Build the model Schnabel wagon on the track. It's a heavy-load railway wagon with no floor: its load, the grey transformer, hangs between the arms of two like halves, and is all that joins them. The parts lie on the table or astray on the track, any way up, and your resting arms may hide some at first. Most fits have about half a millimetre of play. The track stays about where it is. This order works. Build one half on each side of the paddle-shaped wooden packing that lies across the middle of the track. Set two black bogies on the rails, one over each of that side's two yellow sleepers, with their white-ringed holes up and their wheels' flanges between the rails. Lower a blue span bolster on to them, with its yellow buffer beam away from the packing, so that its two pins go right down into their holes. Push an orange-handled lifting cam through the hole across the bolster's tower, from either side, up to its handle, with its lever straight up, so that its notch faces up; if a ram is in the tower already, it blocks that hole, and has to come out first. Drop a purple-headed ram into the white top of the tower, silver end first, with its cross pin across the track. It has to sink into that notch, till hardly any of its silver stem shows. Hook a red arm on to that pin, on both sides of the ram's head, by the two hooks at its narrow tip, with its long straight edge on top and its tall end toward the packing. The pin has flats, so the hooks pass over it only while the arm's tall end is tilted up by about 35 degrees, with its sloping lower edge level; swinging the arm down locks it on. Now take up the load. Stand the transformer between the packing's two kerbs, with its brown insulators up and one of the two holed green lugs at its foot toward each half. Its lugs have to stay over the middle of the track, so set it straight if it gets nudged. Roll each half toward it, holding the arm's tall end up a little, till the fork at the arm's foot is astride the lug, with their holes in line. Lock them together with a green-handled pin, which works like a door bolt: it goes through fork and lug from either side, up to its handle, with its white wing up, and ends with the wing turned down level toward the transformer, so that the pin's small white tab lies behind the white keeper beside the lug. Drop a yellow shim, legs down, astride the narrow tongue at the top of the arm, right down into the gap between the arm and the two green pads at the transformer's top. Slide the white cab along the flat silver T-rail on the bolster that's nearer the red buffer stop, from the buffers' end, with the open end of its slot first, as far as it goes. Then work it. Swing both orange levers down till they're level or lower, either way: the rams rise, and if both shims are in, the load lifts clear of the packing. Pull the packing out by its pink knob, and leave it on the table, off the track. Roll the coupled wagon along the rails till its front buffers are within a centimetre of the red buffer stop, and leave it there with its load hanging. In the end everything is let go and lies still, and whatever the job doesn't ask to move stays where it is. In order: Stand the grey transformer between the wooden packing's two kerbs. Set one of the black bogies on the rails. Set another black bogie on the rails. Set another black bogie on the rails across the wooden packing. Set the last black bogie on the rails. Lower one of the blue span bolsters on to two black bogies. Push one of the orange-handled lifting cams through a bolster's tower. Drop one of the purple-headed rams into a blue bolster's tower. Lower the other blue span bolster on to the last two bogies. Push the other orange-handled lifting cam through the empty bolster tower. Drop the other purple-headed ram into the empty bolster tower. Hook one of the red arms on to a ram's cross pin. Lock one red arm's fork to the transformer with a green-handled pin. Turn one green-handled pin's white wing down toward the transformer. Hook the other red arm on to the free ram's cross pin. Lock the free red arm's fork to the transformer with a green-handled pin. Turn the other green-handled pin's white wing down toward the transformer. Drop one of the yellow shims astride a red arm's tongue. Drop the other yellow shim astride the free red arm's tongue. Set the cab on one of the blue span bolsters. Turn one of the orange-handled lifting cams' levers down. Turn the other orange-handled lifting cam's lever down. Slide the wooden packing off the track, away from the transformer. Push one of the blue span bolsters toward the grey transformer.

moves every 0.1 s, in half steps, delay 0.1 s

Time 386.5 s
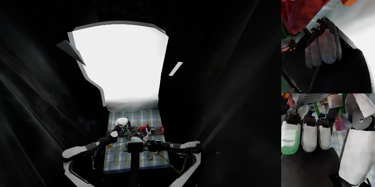C550 R486786375497594533600503500014 L467775387577564504495500600044

R502504508 L504500498
R502502508
R504502507
R504502509
R504502507
R504502507
R504502507
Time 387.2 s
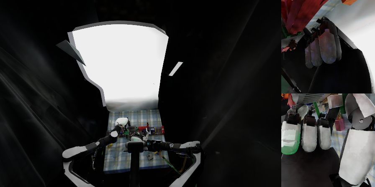C550 R486786375497594533600503499014 L467775387577564504495500600044

R505502506
R504502504
R504500504
R504500504
R504500504
R504500504
R504500504
R504500503
R504500503
R504500503
R504500503
